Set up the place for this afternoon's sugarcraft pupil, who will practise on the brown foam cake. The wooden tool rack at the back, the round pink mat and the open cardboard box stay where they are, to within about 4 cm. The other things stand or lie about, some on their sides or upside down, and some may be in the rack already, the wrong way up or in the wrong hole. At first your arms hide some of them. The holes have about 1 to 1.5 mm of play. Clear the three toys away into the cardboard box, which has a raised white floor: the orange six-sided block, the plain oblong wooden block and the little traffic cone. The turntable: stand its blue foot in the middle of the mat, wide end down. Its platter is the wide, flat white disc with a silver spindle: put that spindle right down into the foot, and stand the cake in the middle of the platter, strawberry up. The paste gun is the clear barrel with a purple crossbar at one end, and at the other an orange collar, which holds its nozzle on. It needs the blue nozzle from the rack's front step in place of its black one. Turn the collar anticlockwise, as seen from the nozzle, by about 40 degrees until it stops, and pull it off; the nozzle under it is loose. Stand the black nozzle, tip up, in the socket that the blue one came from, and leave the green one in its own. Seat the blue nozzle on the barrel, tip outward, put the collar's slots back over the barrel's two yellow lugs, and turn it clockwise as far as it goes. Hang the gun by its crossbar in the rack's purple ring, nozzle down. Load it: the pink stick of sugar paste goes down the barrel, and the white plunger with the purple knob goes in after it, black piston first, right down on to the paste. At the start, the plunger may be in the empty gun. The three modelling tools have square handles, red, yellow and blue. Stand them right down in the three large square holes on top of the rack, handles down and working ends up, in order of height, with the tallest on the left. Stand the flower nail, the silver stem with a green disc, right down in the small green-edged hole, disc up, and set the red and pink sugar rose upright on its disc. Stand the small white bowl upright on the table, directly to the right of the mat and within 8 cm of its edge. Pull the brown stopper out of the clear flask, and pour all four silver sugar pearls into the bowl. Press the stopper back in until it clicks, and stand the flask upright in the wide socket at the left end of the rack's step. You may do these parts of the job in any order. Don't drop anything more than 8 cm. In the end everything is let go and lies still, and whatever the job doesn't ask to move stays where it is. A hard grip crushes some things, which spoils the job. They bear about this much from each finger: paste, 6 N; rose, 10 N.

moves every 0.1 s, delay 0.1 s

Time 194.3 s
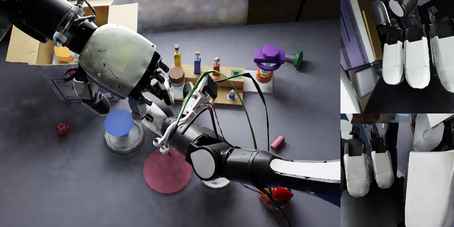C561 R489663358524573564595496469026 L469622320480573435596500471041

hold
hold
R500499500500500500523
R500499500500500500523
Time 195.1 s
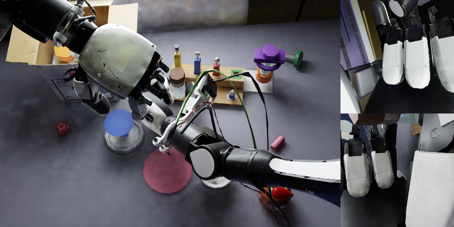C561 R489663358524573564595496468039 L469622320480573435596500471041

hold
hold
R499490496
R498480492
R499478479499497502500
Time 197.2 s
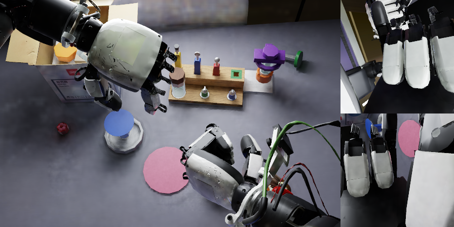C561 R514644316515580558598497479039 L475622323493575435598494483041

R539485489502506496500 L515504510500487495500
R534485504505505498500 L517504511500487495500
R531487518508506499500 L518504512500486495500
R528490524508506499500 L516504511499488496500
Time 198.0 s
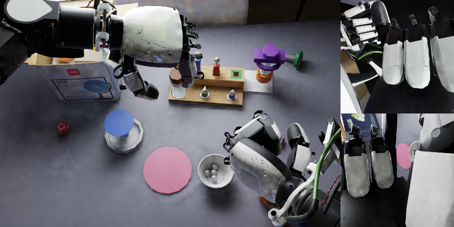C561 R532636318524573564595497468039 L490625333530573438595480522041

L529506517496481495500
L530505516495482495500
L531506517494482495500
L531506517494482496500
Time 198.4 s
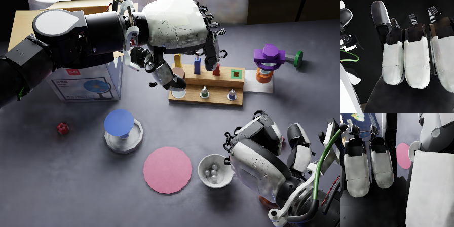C561 R532636318524573564595496468039 L501626341550566444585475547041

L530506517494482497500
L531506517493482496500
L530506517493482497500
L530507516492482498500
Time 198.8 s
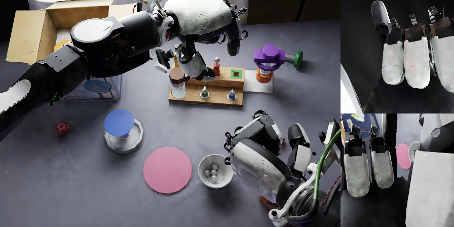C561 R532636318524573564595496468039 L513628347567559454569476569041

L529506517492482498500
L527506517492482498500
L526506517492482499500
L524506516493482500500
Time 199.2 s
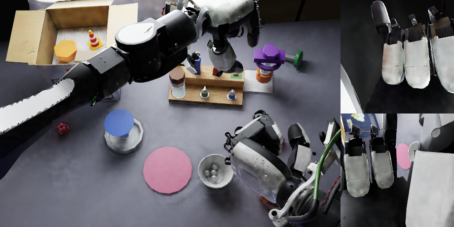C561 R532636318524573564595496468039 L523631353578552465549484586041

L516504510495489499500
L514504508496491500500
L512504509495489501500
L511504511495488501500
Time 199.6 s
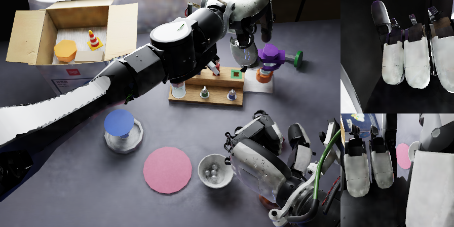C561 R532636318524573564595496468039 L530633357583550475534490594041

L510502506497493500500
L508503504497494500500
L506502505497494500500
L505502506497493501500
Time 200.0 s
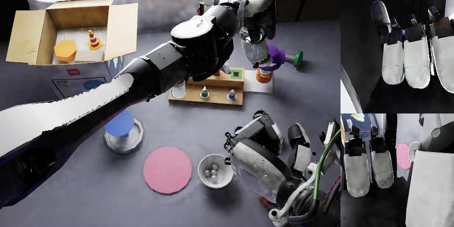C561 R532636318524573564595496468040 L534634359585550481524495597041

L506502506498493501500
L507502505498494500500
L506503504497494500500
L503501503498496500500
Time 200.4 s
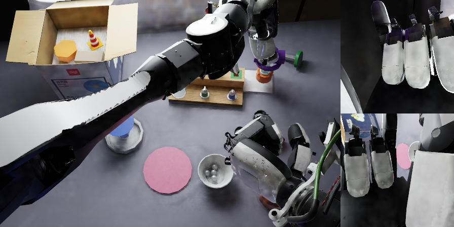C561 R532636318524573564595496468040 L536635361586550487516499599041

L501500502
L499500502
L499500501
hold
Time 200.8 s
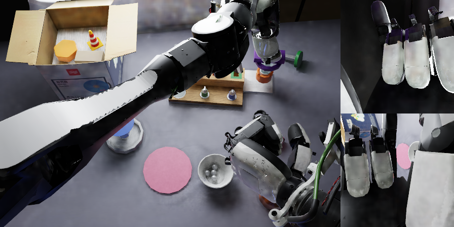C561 R532636318524573564595496468040 L537635361586549488513500599041

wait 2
L500507500
L501514500501501500500
L500520500
L499522499
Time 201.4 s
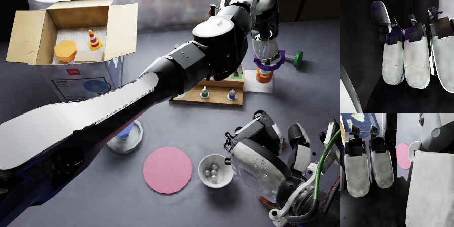C561 R532636318524573564595496468040 L537637362586549489513499599041

L499515500
L500508500
L501503500500500499477
L501501500500500499477
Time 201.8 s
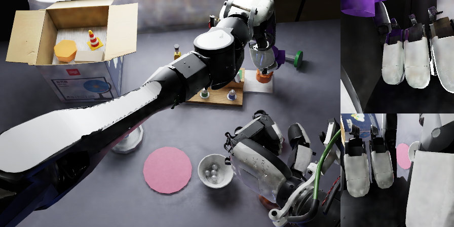C561 R532636318524573564595496468040 L537643362586549489513500599038

L500501500500500500483
L499501500500500500493
L499501500500500500493
L499501500500500500493
L499494500
L498488501
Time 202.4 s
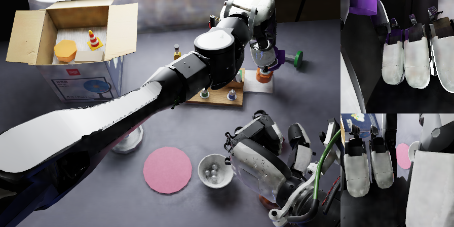C561 R532636318524573564595496468040 L537642361586549488514499599026

L499478501
L500469501
L500466501
L501466500
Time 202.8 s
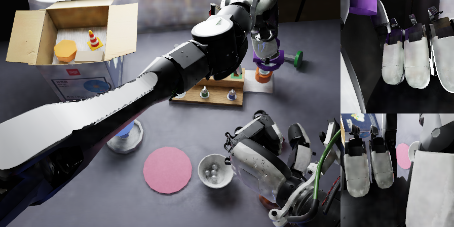C561 R532636318524573564595496468040 L537634362586550488514499599026

L500467500
L500467500
L500479500
L500491500
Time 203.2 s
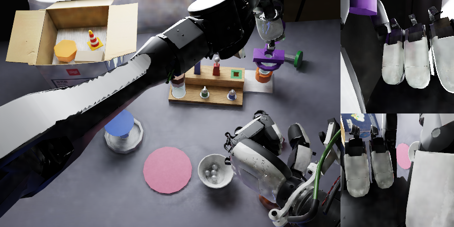C561 R532636318524573564595496468040 L537622362586549488514499599026

hold
hold
hold
hold
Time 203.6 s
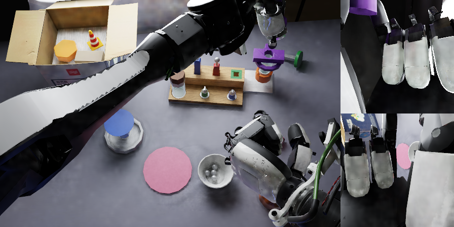C561 R532636318524573564595496468040 L537621362587549488514499599026

L487495506500501500490
L474491513500503500490
L469487517
L464489510500499498490
L464493497500500499490
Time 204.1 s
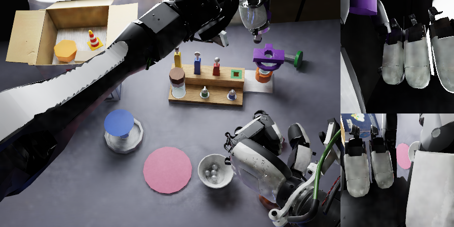C561 R532636318524573564595496468040 L529619365585550485517500598026

L463497489500502500490
L477498492
L477498490
L474499486500502499490
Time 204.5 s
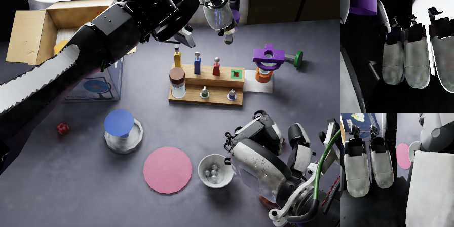C561 R532636318524573564595496468040 L516619363585550485518500598026

L469500482
L476500490
L475502489
L473503483500501500490
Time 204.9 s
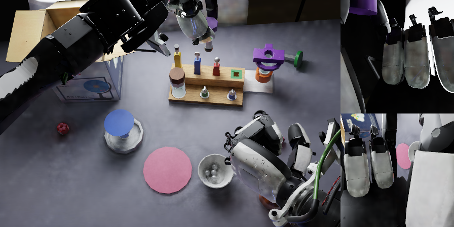C561 R532636318524573564595496468040 L506618359586549484519500598026

L470503478500503500490
L477502487
L477503487
L475504482
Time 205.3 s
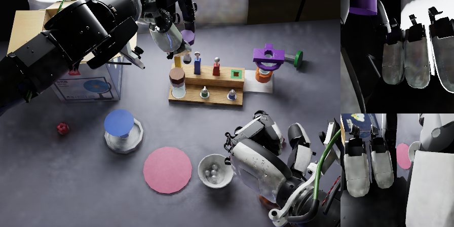C561 R532636318524573564595496468040 L495619353585550482520500598026

L471505478500502500490
L477503487
L478503486
L476505481500501499490
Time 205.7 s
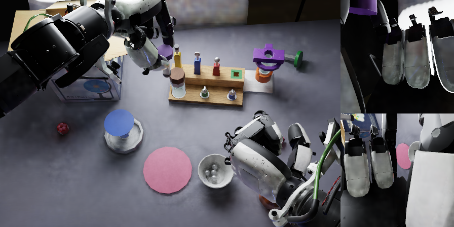C561 R532636318524573564595496468040 L486621347585550481521500598026

L473507476
L478505485
L478506485499500501490
L478507480500502500490
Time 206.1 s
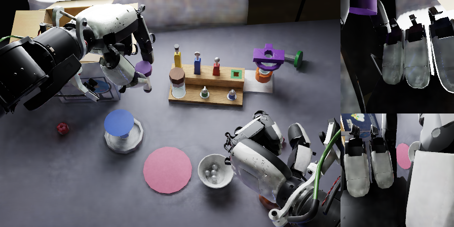C561 R532636318524573564595496468040 L476624341584550480522501597026

L475509476
L479506485
L479507485
L479509480500502499490
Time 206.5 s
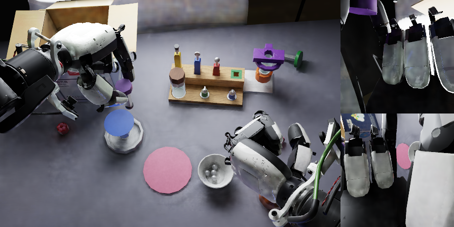C561 R532636318524573564595496468040 L468627334584550479523501597026

L476512475
L482507484
L482508484
L482512479500501500490
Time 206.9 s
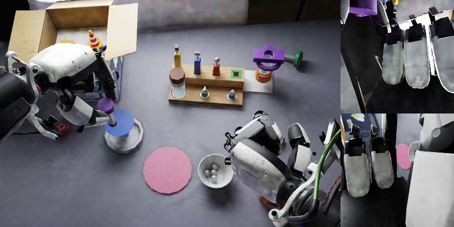C561 R532636318524573564595496468040 L460630327584549477525501597026

L478517474
L483510484
L489510484499499497490
L488515480
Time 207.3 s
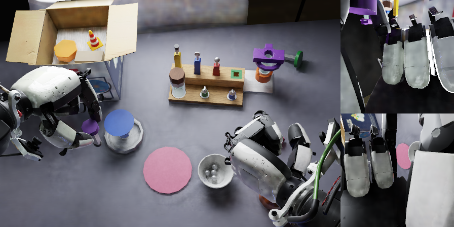C561 R532636318524573564595496468040 L452636319583550477526502596026

L482522474500502500490
L487513484
L491514486
L494516485
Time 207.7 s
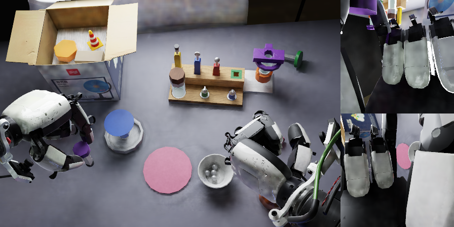C561 R532636318524573564595496468040 L447642312583550475528501596026

L493520482499501500490
L497517486
L498513490
L500507494
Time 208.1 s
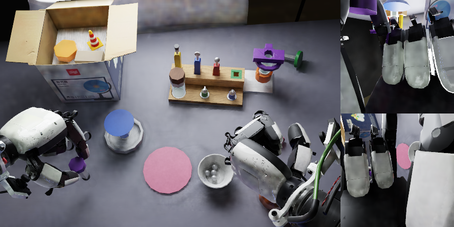C561 R532636318524573564595496468040 L444649307583550474529501596026

L500507496
L501507498
L500509497
L500509497499501500504
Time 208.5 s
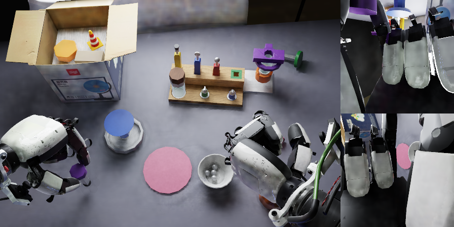C561 R532636318524573564595496468040 L444651305583550474529501596026

L499508499
L499507499
L500507499
L500504500
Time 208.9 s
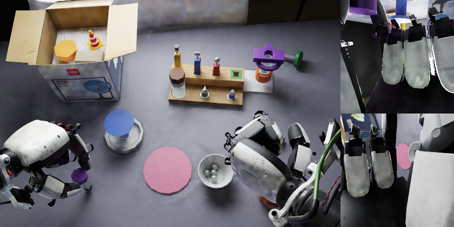C561 R532636318524573564595496468040 L444654304582550473530502595026

hold
hold
hold
hold
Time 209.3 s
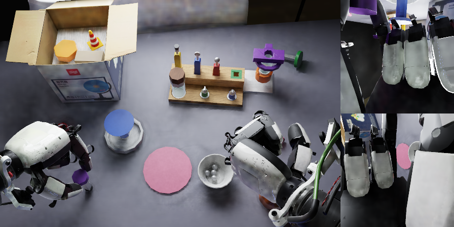C561 R532636318524573564595496468040 L444655304582550473530502595026

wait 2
L500501500502500498500
L501503500503500497500
L501504499
L501503499
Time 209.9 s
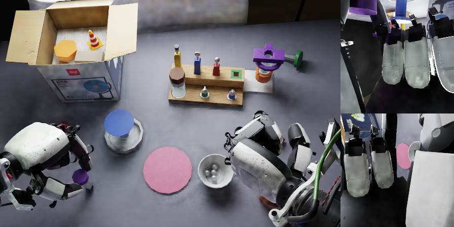C561 R532636318524573564595496468040 L444656304584549474530499595026

hold
hold
hold
hold
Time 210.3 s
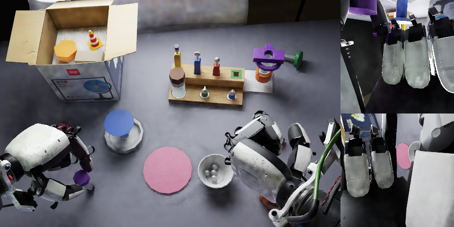C561 R532636318524573564595496468040 L444656303584548474530499595026

R503488508 L499500500500500500521
R506475515 L500500500500500500521
R509467520 L500500500500500500514
R512465521 L500500500500500500509
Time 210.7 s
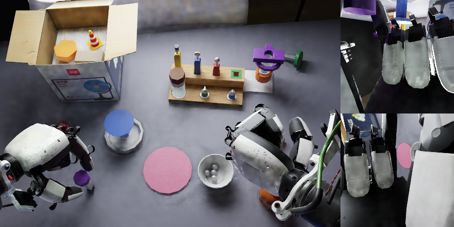C561 R533632321524574563595496469040 L444656304584548474530499595034

R513465521 L500500500500500500507
R514466521 L500500500500500500505
R517466521 L500500500500500500505
R519468521
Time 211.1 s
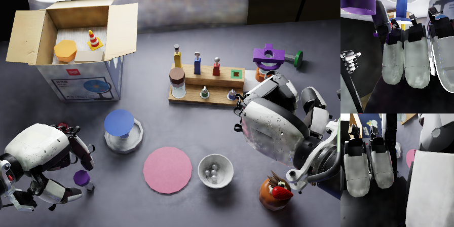C561 R536620327523574563595496470040 L444656304584548474530499595037

R520469520
R527480512500504498500 L500489500
R521491505499502499500 L500489500
R514500502500499502500 L500493501
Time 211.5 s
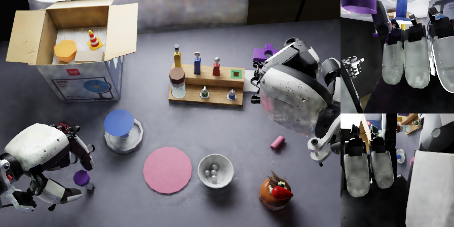C561 R543611333526573563594494467040 L444655304584548474530499596038

R521501501501498502500 L501487499
R520501500 L502488498
R523512494500500500500 L501480502
R516514494501501500500 L501486503
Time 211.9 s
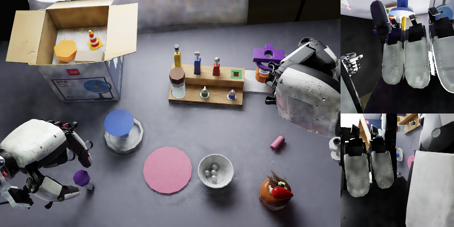C561 R547611332524574563595495470040 L444651304584548474530499595038

R514523488 L501481504502501502500
R513527485 L502479503
R514533481 L510476512504503504500
R512535479 L514477522507505507500
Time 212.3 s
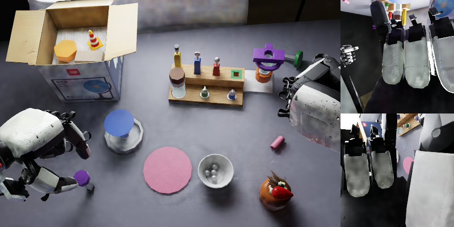C561 R553618329524572565595497468040 L445644306582551474531498595038

R508534480 L518478526507505508500
R502524486 L512486517504503505500
R501524486 L514488516504503505496
R503526484 L516487520505505508500
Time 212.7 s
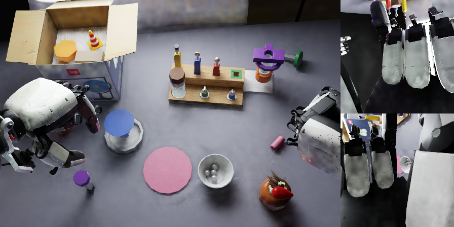C561 R556628323526572564595495468040 L451636314576560475537492593038

R505533480 L523481526507506507500
R502525486 L514488518505503505500
R500513494 L514490517505503506500
R499502500 L518489521506505508500
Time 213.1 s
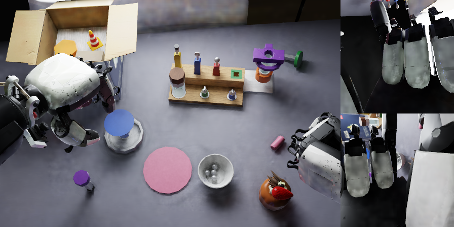C561 R557637317525573563595495469040 L457631321569568475544489589038

L522485524508505507500
L526487523508506508500
L525489525509506510500
L522491522508506509500
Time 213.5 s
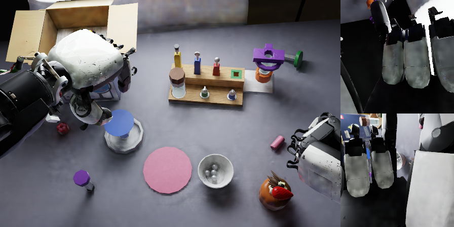C561 R557637317525573563595495468040 L465626330559578479551485585038

L525493521508506509494
L527494522508506510494
L522495518507506509500
L526498517507506508500
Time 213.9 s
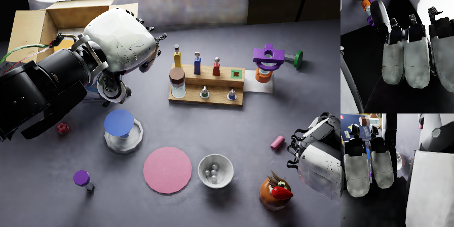C561 R557637317525573563595495468040 L474624338546587484560483578034

L529501519509507510500
L520502516508505509500
L525505512507506509495
L528508515510507512495
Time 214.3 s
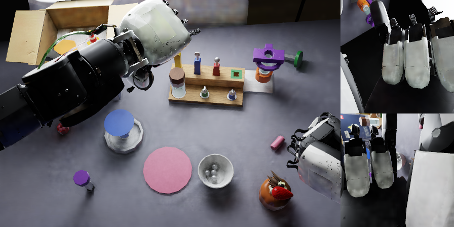C561 R557637317525573563595495468040 L484624344535593490568482571033

L520507512507505509500
L524509509507507508500
L526514511509507510500
L517512510507504509500
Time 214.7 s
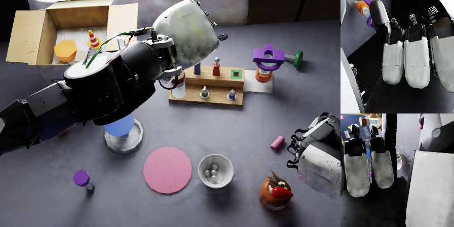C561 R557637317525573563595495468040 L493627349522597500576483563030

L522515505507506509500
L526519507509507510500
L519518506507505509500
L522520502507506508500
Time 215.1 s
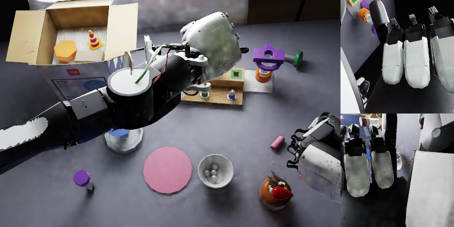C561 R557637317525573563595495468040 L501633351510599509582486555030

L524523503509506509500
L518522504508505510500
L520525500507506509500
L521527500508506509500
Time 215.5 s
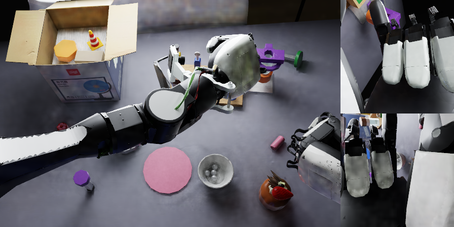C561 R557637317525573563595495468040 L509642352500598519588490547030

L520529499508506509500
L513519498504503505500
L509514499504502504500
L508513500504502504500
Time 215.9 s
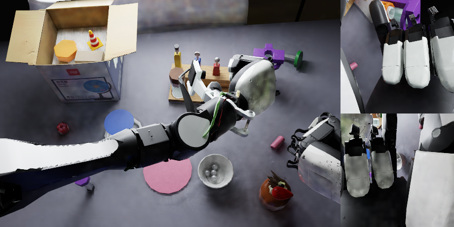C561 R557637317525573563595495468040 L516651350493596527592495540030

L506516500504502505500
L507515498502502503500
L507510498502502502500
L505507499502501502500
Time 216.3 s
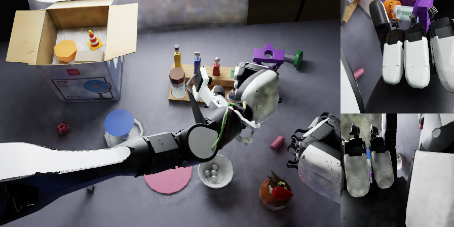C561 R557637317525573563595495468040 L518656350489594532593498538030

L503507500502501502500
L504507500502501502500
L504507500502501502500
L504507499502501502500
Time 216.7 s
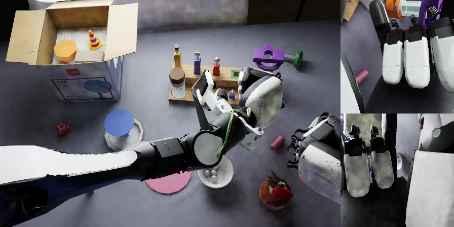C561 R557637317525573563595495468040 L519659350487593534593499536030

L502504499
hold
hold
hold
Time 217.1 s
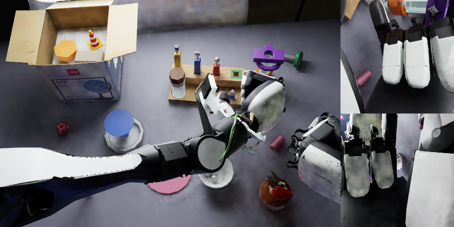C561 R557637317525573563595495468040 L520660350487592536594500535030

hold
L499506503
L498513504
L497517506500499501500
L497518506
L499512505
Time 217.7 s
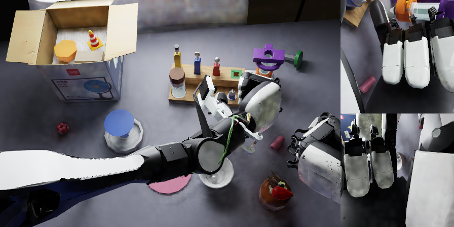C561 R557637317525573563595495468040 L519664352487592536593499537030

L499507502
L500503501499500500477
L499503500499499500477
L500502499499500501486
